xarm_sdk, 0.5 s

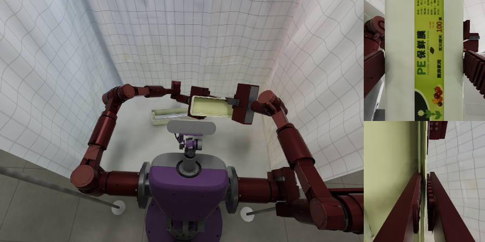R 404 -177 410, 59 42 -69, 78 -8 62, 4. L 385 -123 375, -49 -71 50, 77 -8 63, 77. Camera -141 20 1235, 46 2 -89, 5 -100 1
right.set_servo_cartesian([404.3, -176.6, 410.4, 137.8, -22.0, 102.7])
right.set_gripper_position(42)
left.set_servo_cartesian([384.5, -122.6, 374.6, 51.2, 36.4, -59.8])
left.set_gripper_position(710)

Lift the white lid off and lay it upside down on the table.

right.set_servo_cartesian([403.9, -176.4, 410.3, 138.0, -22.3, 102.5])
right.set_gripper_position(0)
left.set_servo_cartesian([384.6, -122.8, 374.7, 51.1, 36.4, -59.9])
left.set_gripper_position(850)
